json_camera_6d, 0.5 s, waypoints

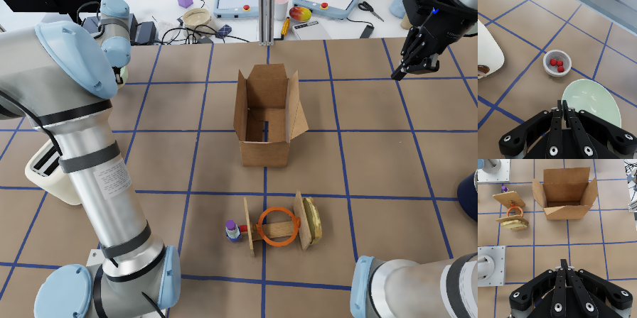R 363 -192 609, -18 47 87, 8 -87 49, 0. L -467 -277 996, -39 48 78, -44 -84 30, 6. Camera 775, -8 -49 -87
{"right": {"position": [0.363, -0.192, 0.609], "rotation": [-0.981, -0.157, -0.115, 0.082, -0.870, 0.486], "gripper": 0.000}, "left": {"position": [-0.467, -0.277, 0.996], "rotation": [-0.808, 0.228, -0.543, -0.442, -0.845, 0.302], "gripper": 0.006}}

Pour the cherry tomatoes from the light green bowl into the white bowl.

{"right": {"position": [0.363, -0.192, 0.609], "rotation": [-0.981, -0.157, -0.115, 0.082, -0.870, 0.486], "gripper": 0.000}, "left": {"position": [-0.465, -0.278, 1.013], "rotation": [-0.758, 0.149, -0.635, -0.419, -0.857, 0.300], "gripper": 0.000}}
